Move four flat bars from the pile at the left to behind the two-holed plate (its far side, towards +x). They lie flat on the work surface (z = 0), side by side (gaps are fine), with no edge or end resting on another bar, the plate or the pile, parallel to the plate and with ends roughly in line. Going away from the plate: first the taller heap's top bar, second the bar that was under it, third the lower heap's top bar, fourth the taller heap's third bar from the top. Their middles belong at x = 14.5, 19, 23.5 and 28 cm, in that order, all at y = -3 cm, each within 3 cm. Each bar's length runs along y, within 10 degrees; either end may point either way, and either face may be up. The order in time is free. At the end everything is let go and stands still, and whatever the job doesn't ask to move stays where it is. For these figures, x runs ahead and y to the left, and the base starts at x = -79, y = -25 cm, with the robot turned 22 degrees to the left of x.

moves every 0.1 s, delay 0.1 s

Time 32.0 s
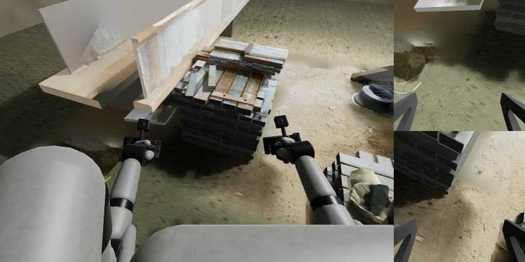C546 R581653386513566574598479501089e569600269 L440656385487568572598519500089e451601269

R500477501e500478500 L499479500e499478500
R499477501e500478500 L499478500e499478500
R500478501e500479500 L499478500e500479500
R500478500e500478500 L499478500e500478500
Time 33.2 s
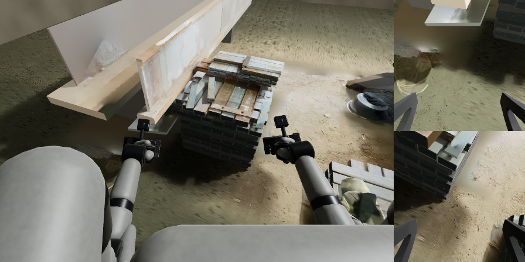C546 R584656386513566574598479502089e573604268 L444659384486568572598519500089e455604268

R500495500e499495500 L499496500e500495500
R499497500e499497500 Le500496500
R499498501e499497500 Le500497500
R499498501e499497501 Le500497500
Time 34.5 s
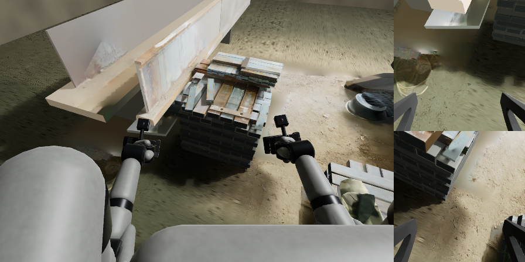C546 R583654387513566574598479501089e572602270 L443657386487568573598519500089e454603270

B518496494
B518496494
B518495495
B519495495
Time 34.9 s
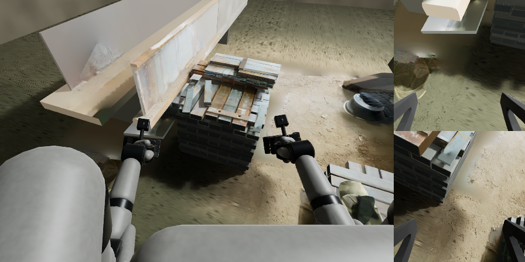C546 R584654386513566574598479502089e574602268 L444657383486568572598519501089e455602268

B519495495
B519496495
B519496494
B519496494
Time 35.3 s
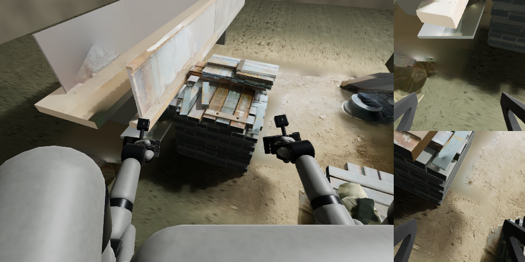C546 R586655387512566574598479503089e577603269 L446659384486568572598519501089e458604268

B518495494
B518495495
B518495495
B519496495
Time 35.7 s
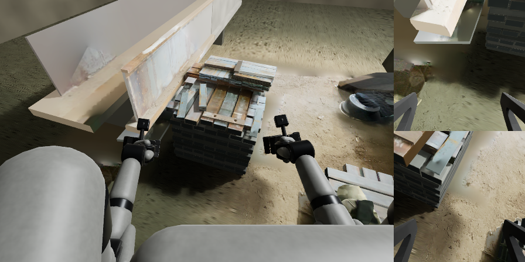C546 R585652389512566574598479502089e575600271 L445655386486568572598519501089e457600270

B519496495
B519496494
B519496494
B518495494
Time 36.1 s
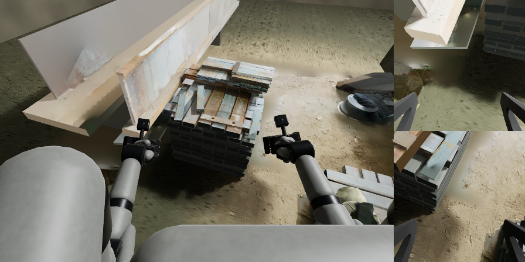C546 R580653390513566574598479502089e570602273 L440657388486568572598519501089e451602272

B518495495
B518495495
B519496495
B519496495
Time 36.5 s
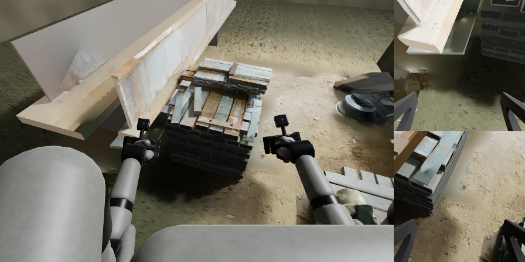C546 R586649388512566574598479502089e576598270 L446653385486568572598519501089e458598269

B519496494
B519496494
B519495495
B519495495
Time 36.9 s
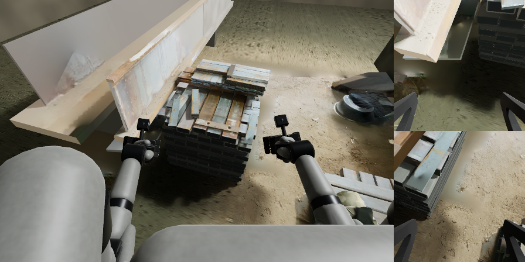C546 R586651389512566574598479502089e576599271 L446654386486568572598519501089e458599270

B518495495
B518496494
B518496494
B519496495
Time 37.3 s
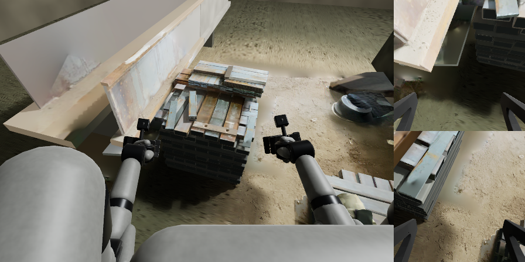C546 R585656386513566574598479502089e574604269 L445659385487568573598519500089e456604269

B519496495
B519495494
B519495495
B518495495
